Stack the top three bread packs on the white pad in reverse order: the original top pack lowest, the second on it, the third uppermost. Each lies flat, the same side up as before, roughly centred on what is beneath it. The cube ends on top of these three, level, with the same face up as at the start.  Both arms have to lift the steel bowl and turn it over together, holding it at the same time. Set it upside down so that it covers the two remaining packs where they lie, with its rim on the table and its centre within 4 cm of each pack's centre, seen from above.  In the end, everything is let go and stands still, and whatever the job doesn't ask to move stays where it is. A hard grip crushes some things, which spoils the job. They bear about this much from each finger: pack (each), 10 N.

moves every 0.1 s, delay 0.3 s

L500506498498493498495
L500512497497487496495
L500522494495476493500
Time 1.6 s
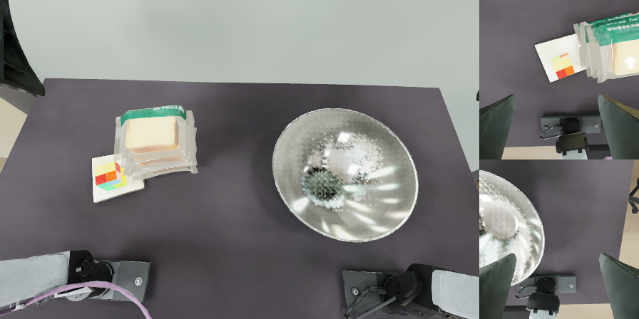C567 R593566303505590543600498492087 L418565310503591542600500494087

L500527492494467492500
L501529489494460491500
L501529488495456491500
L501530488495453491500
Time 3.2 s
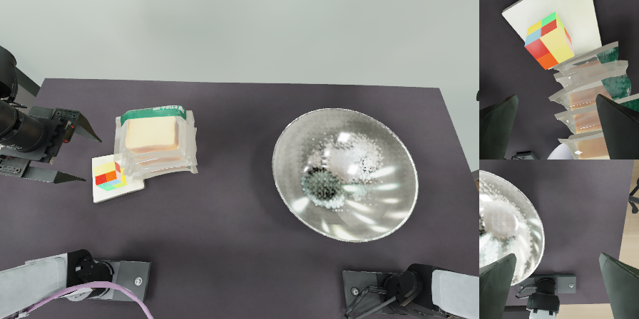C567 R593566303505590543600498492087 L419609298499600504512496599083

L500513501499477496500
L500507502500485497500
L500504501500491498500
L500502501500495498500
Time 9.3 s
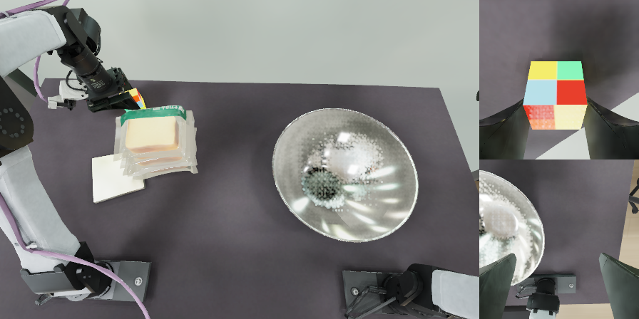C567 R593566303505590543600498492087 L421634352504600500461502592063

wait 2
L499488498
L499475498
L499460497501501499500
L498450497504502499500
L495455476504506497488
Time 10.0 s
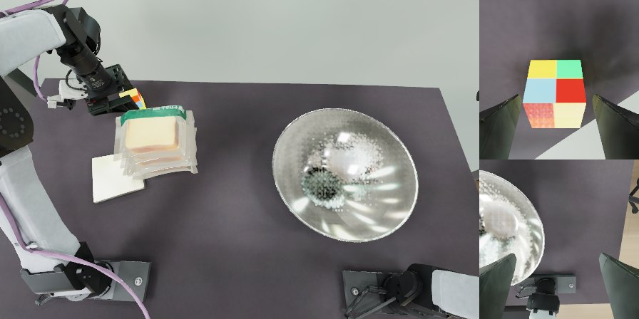C567 R593566303505590543600498492087 L421633352504600498461503592076

L491457458506510495488
L489470435504511494479
L491486425503512493486
L498501421502513492492
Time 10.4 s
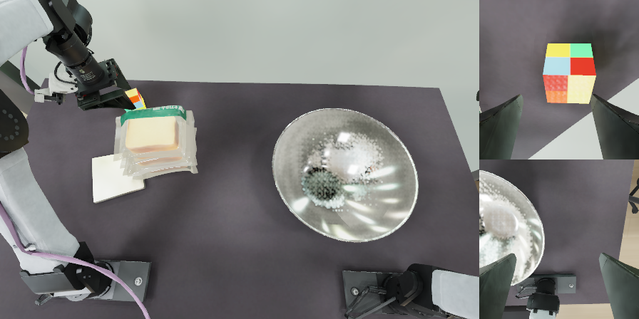C567 R593566303505590543600498492087 L421625347506600496464506593068

L503508421502514491500
L509515435505513491500
L514521449508512491500
L517524468507510493500
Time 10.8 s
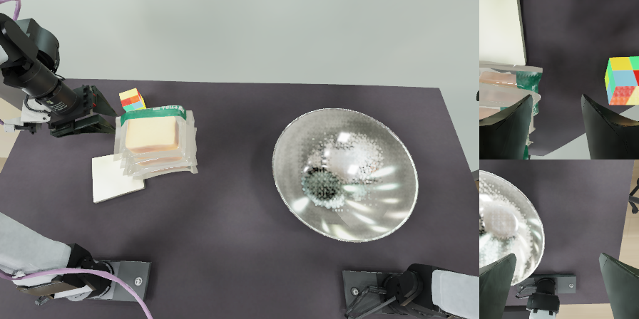C567 R593566303505590543600498492087 L418622323513599496472507596051

L517523478504507494500
L514518489503505496500
L513514493502503498500
L510508495
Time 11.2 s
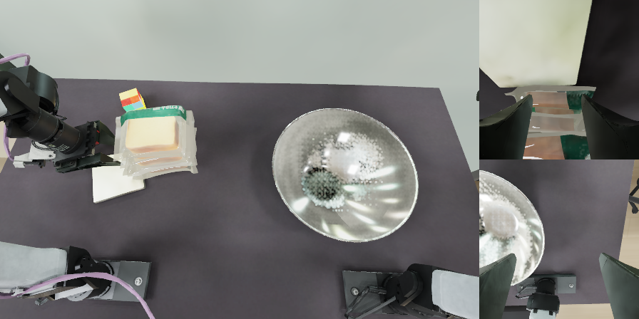C567 R593566303505590543600498492087 L421631309520598500482503598051

L507504494
L504502494
L503502495
L503502495
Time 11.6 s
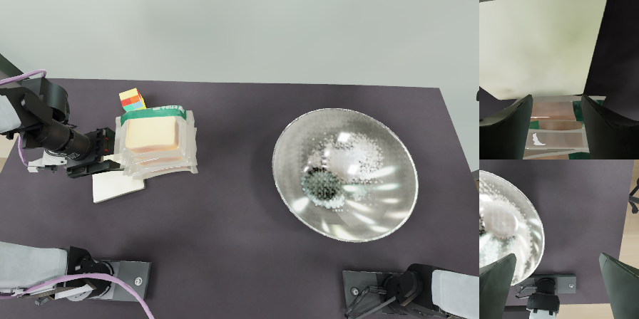C567 R593566303505590543600498492087 L424635308521598503484501599051

L503502495
L503501496
L502500498
hold
hold
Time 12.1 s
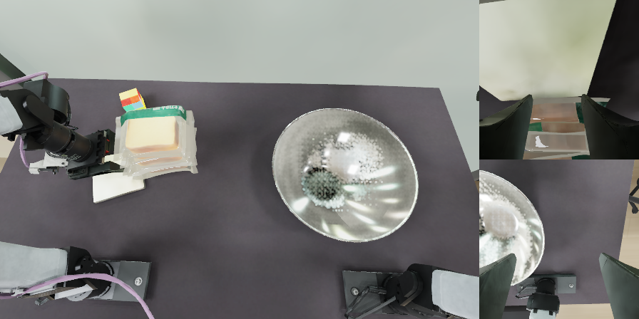C567 R593566303505590543600498492087 L424636307522598502485502599051

hold
hold
hold
hold
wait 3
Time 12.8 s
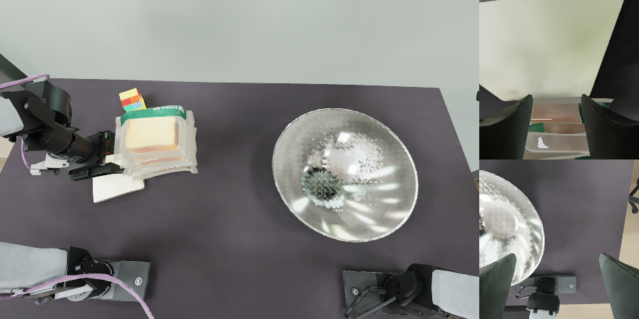C567 R593566303505590543600498492087 L425636307522597502485502599051

hold
L507499503
L514499506
L516499507
L514499508
L511499507
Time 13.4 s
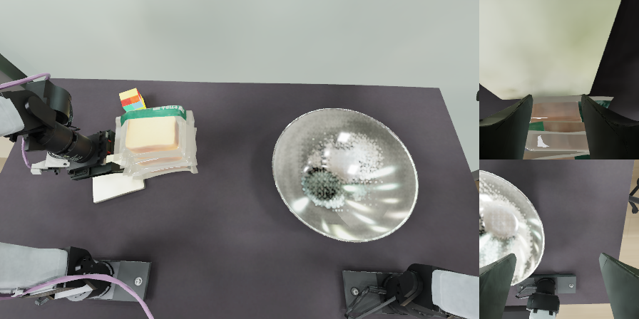C567 R593566303505590543600498492087 L426636307522598502485501599051

L510499508
L509499508
L509499508
L505499507
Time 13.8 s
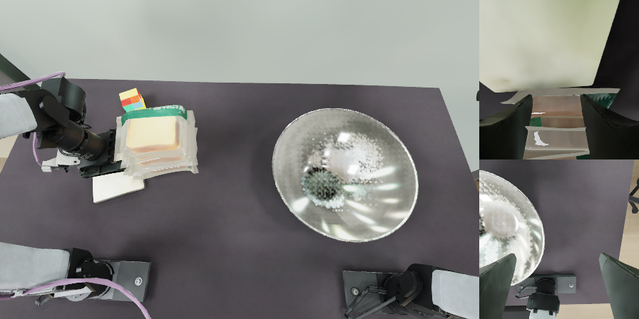C567 R593566303505590543600498492087 L431636308522598502486502599051

L502499507
L500499507
L499499507
L499499507
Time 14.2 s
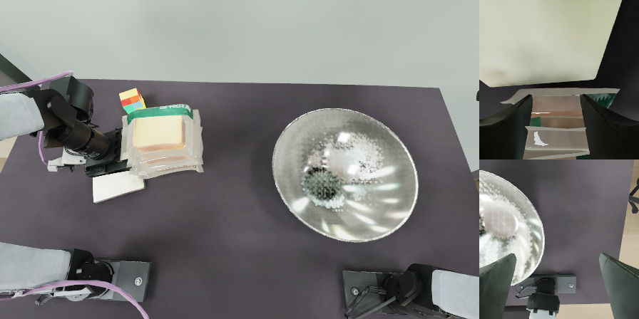C567 R593566303505590543600498492087 L434636308522597501485502599051

L499499505
L499501502
L499502500
L499502500
